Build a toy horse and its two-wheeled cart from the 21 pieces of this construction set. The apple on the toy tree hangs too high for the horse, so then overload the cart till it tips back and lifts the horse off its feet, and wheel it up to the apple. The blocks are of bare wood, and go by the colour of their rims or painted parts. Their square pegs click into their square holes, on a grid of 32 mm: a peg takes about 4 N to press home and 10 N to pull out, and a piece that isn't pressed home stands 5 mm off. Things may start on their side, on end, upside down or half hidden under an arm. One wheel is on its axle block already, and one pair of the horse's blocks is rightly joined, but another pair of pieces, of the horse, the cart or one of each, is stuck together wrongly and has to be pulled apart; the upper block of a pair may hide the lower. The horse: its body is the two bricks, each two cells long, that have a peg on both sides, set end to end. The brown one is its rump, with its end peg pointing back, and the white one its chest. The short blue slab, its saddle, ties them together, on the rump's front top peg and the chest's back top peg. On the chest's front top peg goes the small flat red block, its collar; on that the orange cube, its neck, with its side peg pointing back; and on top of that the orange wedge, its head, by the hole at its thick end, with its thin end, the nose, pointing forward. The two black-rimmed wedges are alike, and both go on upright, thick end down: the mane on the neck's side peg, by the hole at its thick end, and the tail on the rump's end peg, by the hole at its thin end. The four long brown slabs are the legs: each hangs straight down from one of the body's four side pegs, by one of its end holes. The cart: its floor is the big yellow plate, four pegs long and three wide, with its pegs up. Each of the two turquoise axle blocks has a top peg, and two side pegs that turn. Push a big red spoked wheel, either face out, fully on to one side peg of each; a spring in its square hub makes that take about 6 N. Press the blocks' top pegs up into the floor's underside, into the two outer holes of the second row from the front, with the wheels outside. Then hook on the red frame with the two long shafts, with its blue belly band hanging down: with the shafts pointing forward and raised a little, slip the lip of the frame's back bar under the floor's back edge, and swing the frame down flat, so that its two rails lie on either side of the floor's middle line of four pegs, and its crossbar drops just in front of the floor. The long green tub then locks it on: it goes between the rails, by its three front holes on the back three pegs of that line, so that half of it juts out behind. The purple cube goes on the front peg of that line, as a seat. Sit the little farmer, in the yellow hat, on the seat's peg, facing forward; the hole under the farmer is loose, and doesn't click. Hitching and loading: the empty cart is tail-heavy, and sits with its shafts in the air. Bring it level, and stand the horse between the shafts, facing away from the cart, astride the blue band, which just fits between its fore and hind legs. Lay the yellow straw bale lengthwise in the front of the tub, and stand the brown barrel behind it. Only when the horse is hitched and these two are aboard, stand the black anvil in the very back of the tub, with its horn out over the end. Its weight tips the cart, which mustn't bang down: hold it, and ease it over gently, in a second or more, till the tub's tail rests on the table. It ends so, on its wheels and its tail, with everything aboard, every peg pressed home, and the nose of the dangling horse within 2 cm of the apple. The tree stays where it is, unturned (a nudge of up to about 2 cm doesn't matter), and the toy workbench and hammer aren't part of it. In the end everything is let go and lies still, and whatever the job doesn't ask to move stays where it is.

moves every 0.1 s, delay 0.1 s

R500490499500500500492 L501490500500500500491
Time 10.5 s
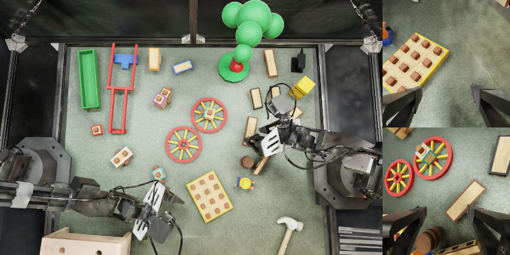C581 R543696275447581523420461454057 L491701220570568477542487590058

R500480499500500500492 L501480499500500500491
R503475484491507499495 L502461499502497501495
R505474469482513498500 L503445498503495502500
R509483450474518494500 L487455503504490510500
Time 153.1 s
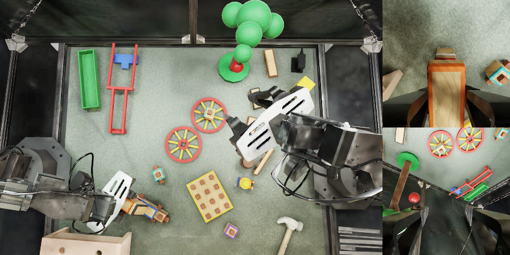C581 R523629282464586536579507561054 L457694228515598492452500412031

L495507501
L495506501
L496505501
L497504501
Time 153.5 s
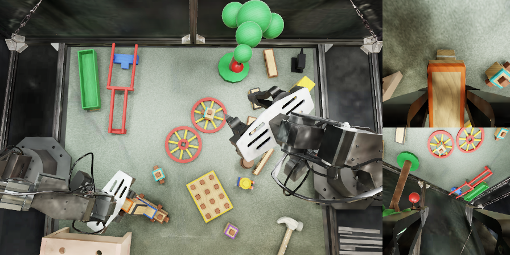C581 R523629282464586536579507561054 L457695228514599492452500412031

L498502500
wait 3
L500502500
L500504500
L500504500
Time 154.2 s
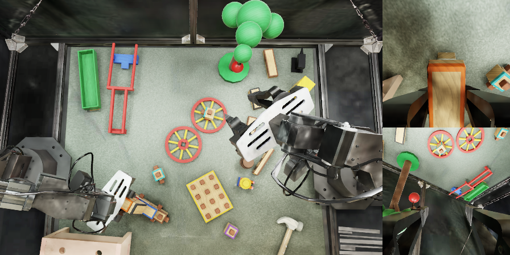C581 R523629282464586536579507561054 L456696228513599492452500412031

L500504500
L500504500
L500505500
L500505500
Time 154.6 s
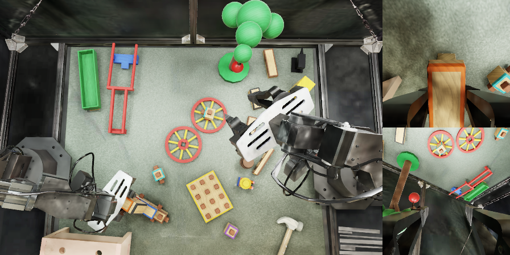C581 R523629282464586536579507561054 L456698228513599492452500412031

L500504500
L499505501
L497506502500499502490
L495508502500499503490
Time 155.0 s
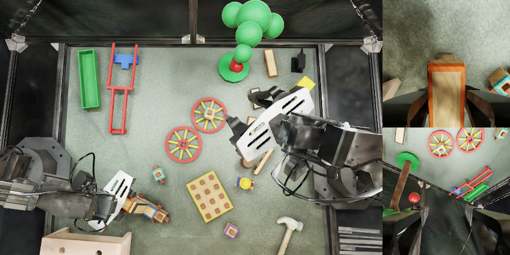C581 R523629282464586536579507561054 L456699228514599492452500413031

L494509502501499503490
L492509503501500504490
L492509503501500504490
L491511504501500504490
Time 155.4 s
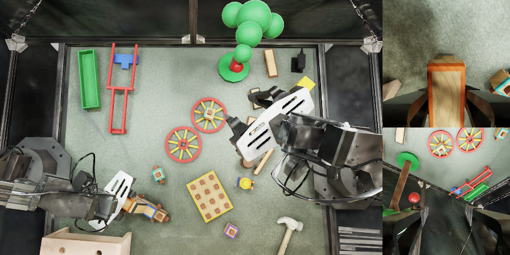C581 R523629282464586536579507561054 L456700228513599492451499413031

L490513504502500505490
L500500500500500500490
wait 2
L499502501
L498503501500501501490
L497504501501503501490
L497504502
L497504501
L497504501500498502490
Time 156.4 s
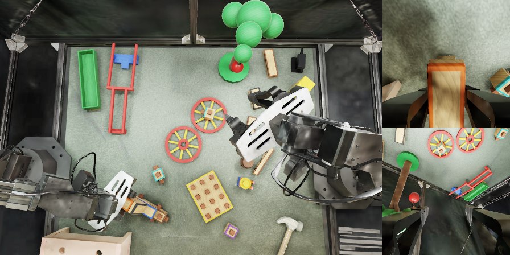C581 R523629282464586536579507561054 L456700228513599492450500414031

L497504502500495502490
L497503501500495501490
L497503501500497501490
L498503501500500501490
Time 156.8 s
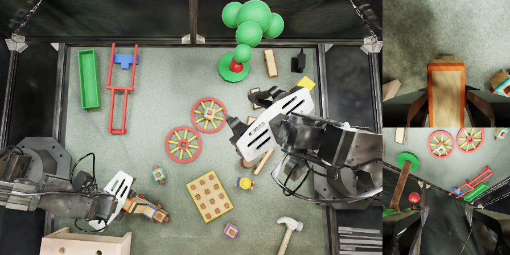C581 R523629282464586536579507561054 L456700228513599492452500412031

L497504501500501502490
L497504501
L497503501
L498503501
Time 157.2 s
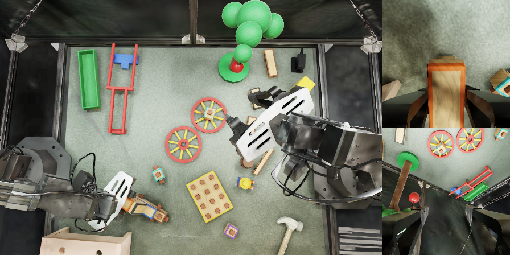C581 R523629282464586536579507561054 L456700228513599492451500413031

L498504501
L497504501
L498503501
L498503501
L498503501
L497504501
L497501501
L497499501500500501490
L497499502500500501525
L496500501500500501525
L498499501500499501520
hold
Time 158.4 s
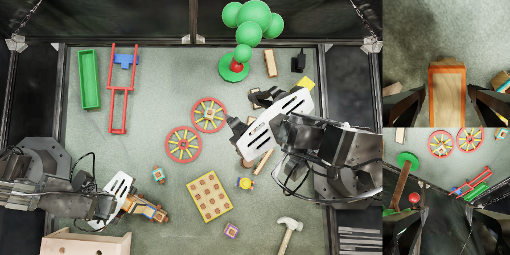C581 R523629282464586536579507561054 L455700228511599493450499413053

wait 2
L502498500
L501498501
L502498500
L502498500
L502499500
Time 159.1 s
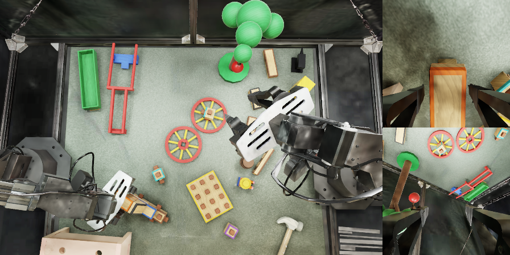C581 R523629282464586536579507561054 L454700228511599493451499413053

hold
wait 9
R508491502 L500492500
R515483503500501499500 L499484501
R532485518499506496500 L500474501
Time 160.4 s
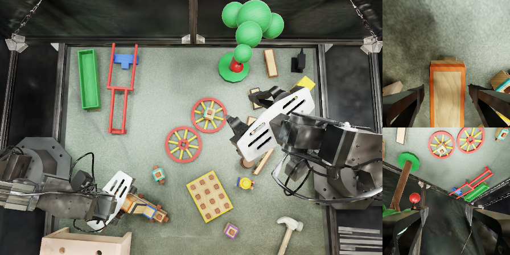C581 R525628282465586536579506561054 L455697228511599493451499413053

R546493532499510492500 L500469500
R555510541497513489500 L501465499501505500500
R558523541496514486500 L500464499502509501500
R559537535492514484500 L501472497504522502500
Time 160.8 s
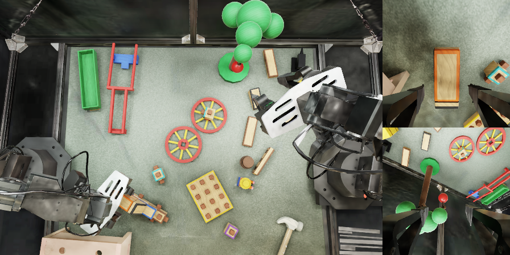C581 R542629294480590538587498550054 L455686228510599493448499415053

R559543530490513483500 L502482496506533504500
R559548522487513484500 L503491494506539505500
R559551515485513485500 L503496494506541507500
R558554505482513486500 L503499494505542507500
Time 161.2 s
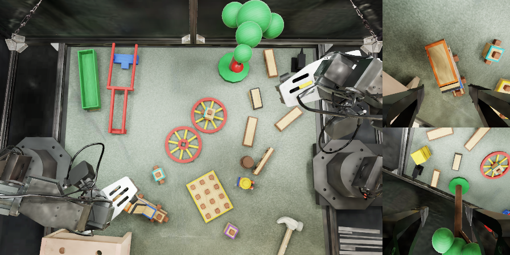C581 R562645303504597526592487537054 L456681227503600496417501445053

R557556498479514487500 L503500494504542507500
R553558486475514489500 L503501494503542508500
R550560478471515491500 L502501494503542508500
R541559465467516494500 L502501495502542509500
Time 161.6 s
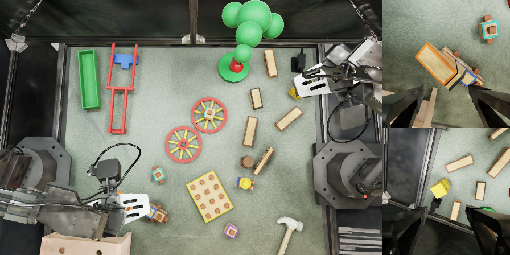C581 R580664300518598497595483525054 L457681226494600501400494493053

R535558456464517496500 L503501495501542509500
R518551448461518500500 L503501496500541510500
R506545444460520503500 L503500496499541510500
R484534446460521506500 L503501496498541510500
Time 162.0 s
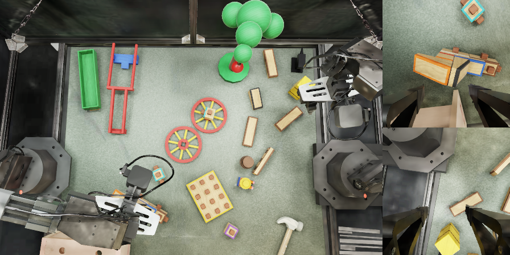C581 R588681287515589458599489512054 L458681225485599506409484537053

R468527450460523508500 L504501497497541510500
R448521463465521508500 L504500496496541511500
R435517474469519507500 L504500496496540512500
R430517487477515505500 L504500496495540512500
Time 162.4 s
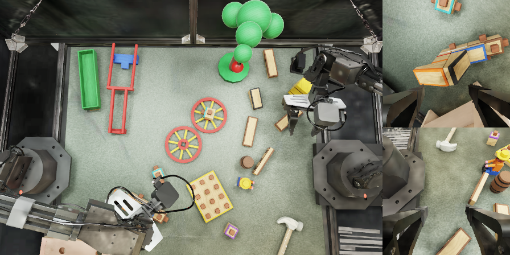C581 R576691274492563423599499489054 L459681224476596511441477578053

R427517495485510504500 L503501496494540512500
R437515499491506502500 L504500496493539513500
R445513500495504502500 L505500496492539513500
R463515500497502502500 L505501496491539514500
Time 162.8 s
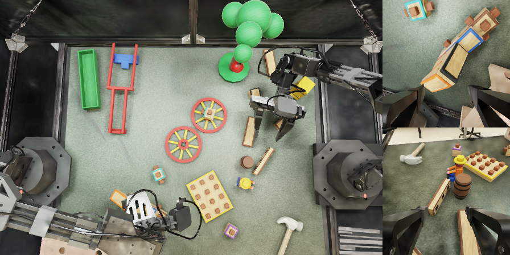C581 R551699273480548414597499477054 L460682224466592517495480598053

R477518499 L506503496490538514500
R488512498 L506507496490535514500
R494504498 L506510495490532514500
R497498498 L503517495493521509500
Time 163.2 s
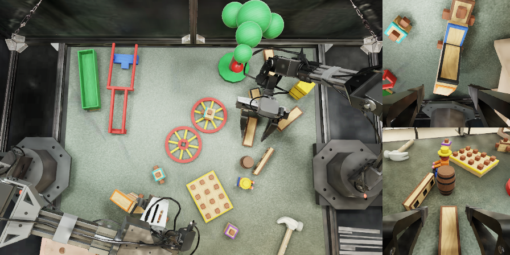C581 R546704273479547414597499476054 L462685224457588522540496592053

R497496498 L501523496497511504500
R497497498 L501516496499505500500
R497497498 L498508496500504500500
R498496498 L497502498500503500500
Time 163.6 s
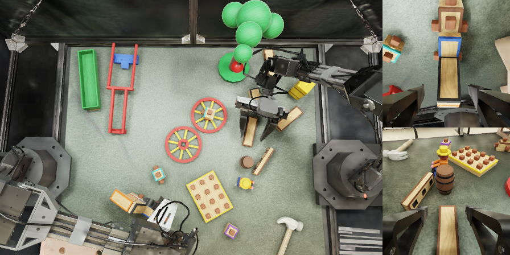C581 R545704273479546414597500476054 L464690223457587523547500588053

R499498498 L496501497500503501500
L496500498
L496500498
L497500498
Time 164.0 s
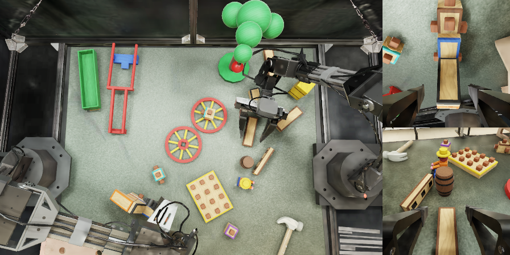C581 R545704272479546414597500476054 L463691223457587524548500588053

L498499498
hold
hold
hold
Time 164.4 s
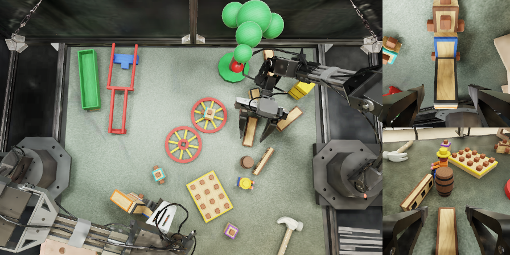C581 R545704272479546414597500476054 L463691223456587524549500587053

hold
R500503501 L501504500
R501508500501501499500 L502509500
R500512501 L501514500
R500514500 L501517501
R502516499 L500519501
R501516498 L500519501
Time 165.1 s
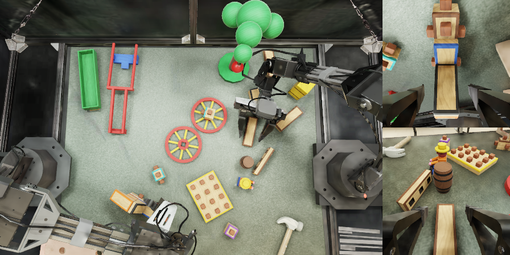C581 R545706273478547415597501476054 L463695222457587524549500587053

R502513498 L500519501
R502511499 L500519501
R501508500 L500518501
R501506499 L499517501
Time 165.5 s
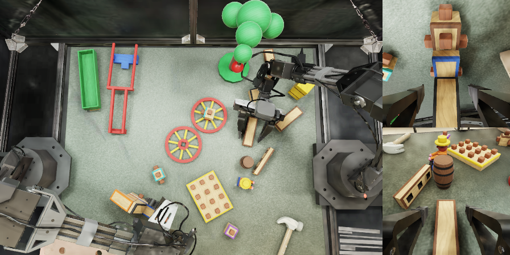C581 R545710273478547414597500476054 L463700222457587524550500587053

R501504499 L499514501
R501504499 L500512501
R501503499 L499511501
R501503500 L499512501
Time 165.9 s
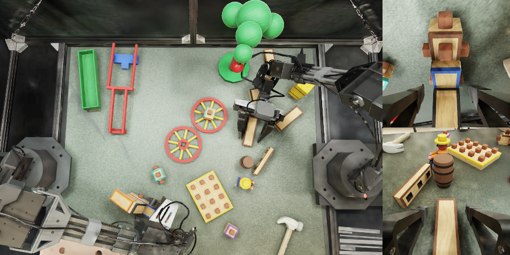C581 R545710273478547414597500476054 L463704222458587524550500587053

L499512501
L499510501
L499509501
L499507501
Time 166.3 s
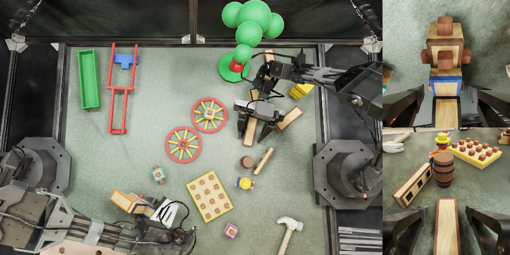C581 R545711272479547414597499475054 L463707222458587524550500586053

L499505501
L499504501
L499504501
L499503501
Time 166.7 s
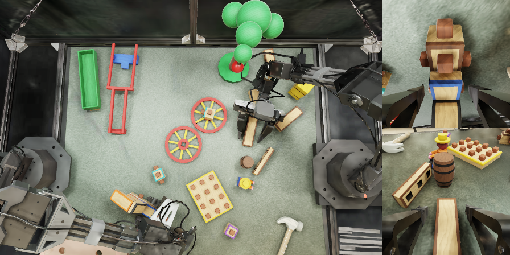C581 R545711272479547414597499475054 L463707222457587525550500587053

hold
hold
hold
R500500500500500500460 L501500500500499499460
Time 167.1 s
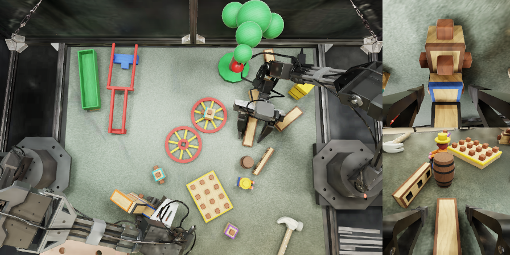C581 R545711272479547414597499475054 L463708222457587525550500587053

R500500500500500500460 L501500501500500499460
R500500500500500500460 L501499500500500499460
R500500501500500500470 L500499500500500500470
R500500500500500500470 L500500500500500500470
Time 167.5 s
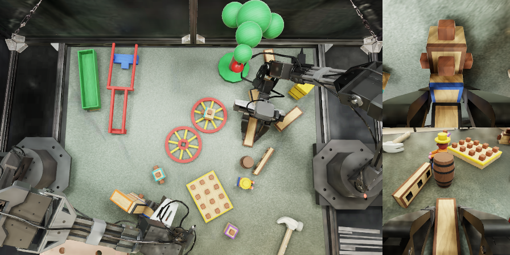C581 R545711272479547414597500476031 L463708222457587525549500587031

R500500500500499500470 L500500501500500500470
hold
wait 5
R500491500 L500491500
R500482499 L501482501
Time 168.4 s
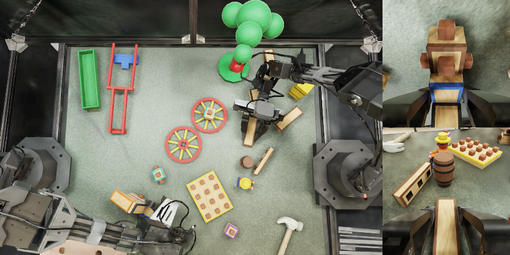C581 R545711273479547414597499476031 L463708222457587525549500587031

R511471501 L502470507505501498490
R523465502 L505460514510502496490
R537460499503499500490 L512455529522504491490
R545458495504499499490 L517455541533505488490
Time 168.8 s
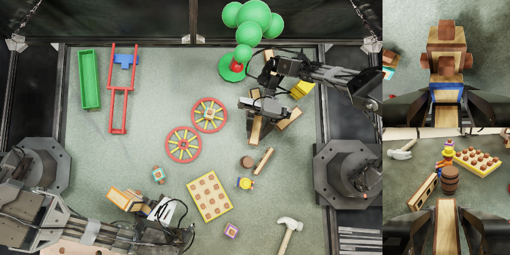C581 R551700273480548414598501478031 L463699229458583536550488586031

R546455487508497498490 L522456543539507484490
R545454481511496497490 L526457539540508481490
R534457477515496497490 L530457533539509479490
R524461475518497498490 L531457528539509477490
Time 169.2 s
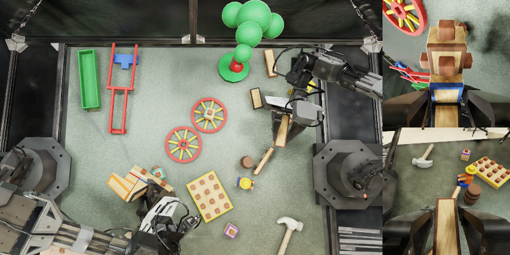C581 R565684268485559421598501482031 L470687244477564573548442566031

R500460472520501501490 L532459520538511476490
R481458471522504505490 L534462513537512475490
R459459473515508509490 L536467503535515474490
R445460476509511512490 L537469495533518473490
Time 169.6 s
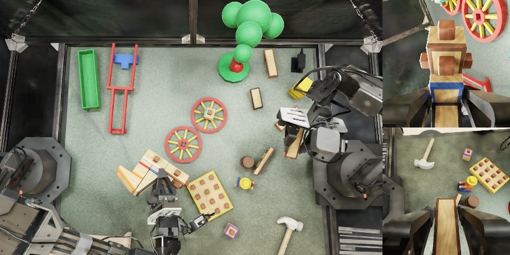C581 R563671260481575437598508480031 L480676250499535594534412534031

R435460481501513513490 L534478488527519476490
R431460481496514513490 L530485484522518479490
R428462482491514512490 L519492487513512487490
R427465482488514510490 L510494491507506494490
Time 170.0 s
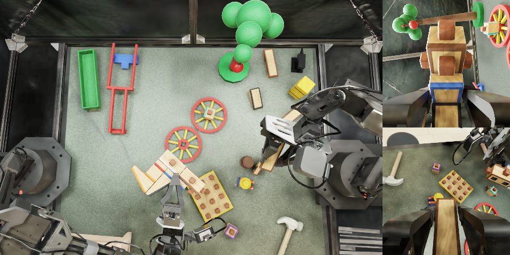C581 R539656252459571442590522463031 L491670248524503597510401501031

R425469484484515508490 L504495494503503497490
R422473485482515506490 L502496495502502497490
R420482491480516504490 L502497495502502498490
R419488495479516502490 L502497495502501498490
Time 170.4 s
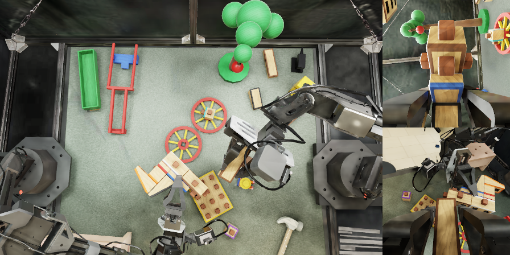C581 R514648247445556438581519444031 L492669248525501597509400499031

R430502508482515501490 L501497496
R442511518485513500490 L501497497
R464518516491508500490 L501498498
R481522511495505500490
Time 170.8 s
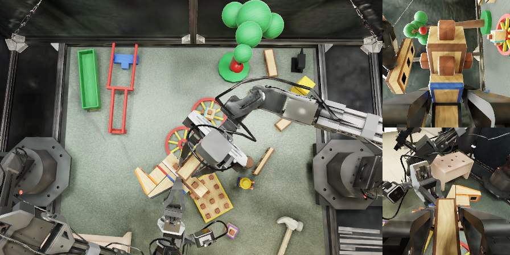C581 R494652250437545437573506432031 L492669247526500597509400497031

R491512507498503501490
R495504504
R498501503
R498500504
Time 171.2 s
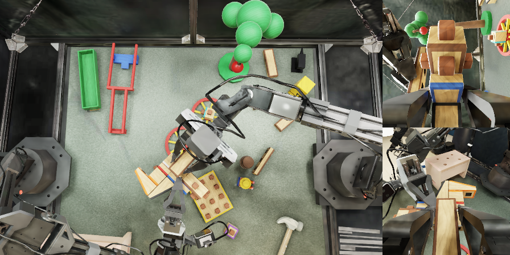C581 R492655251436544437572506431031 L492668247526500597508400497031

R498500503
R498500503
R499501502
hold
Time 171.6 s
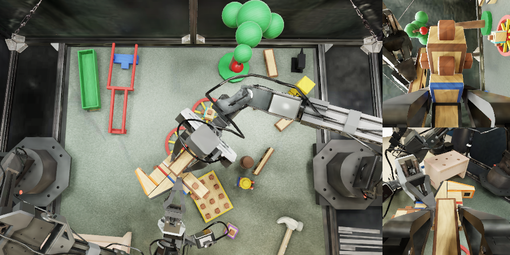C581 R492655252435544437572506430031 L492668247526500597508400497031

hold
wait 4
R500497500501502501490
R500495499501503502490
R500496499501502503490
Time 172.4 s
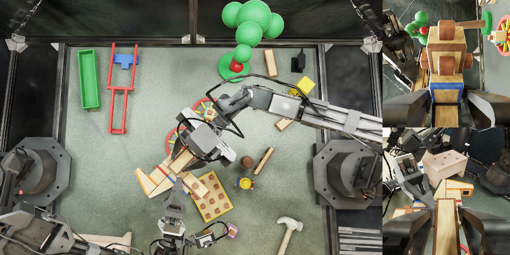C581 R492656253434544439569506428031 L492668247526500597508400497031

R500496499
R500497498
R500499498
R501499498
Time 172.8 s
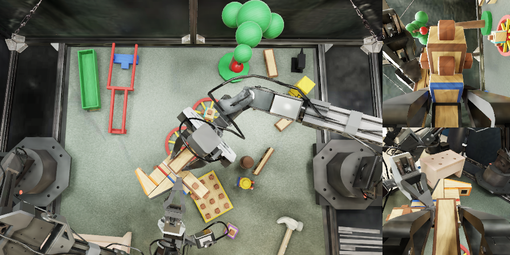C581 R491656253432543440569507428031 L492668247526500597508400497031

R501498498
R500497498
R500497498
R500497498
R500496498
R500497498
R501497498
R500498498
R501498498
R501499498
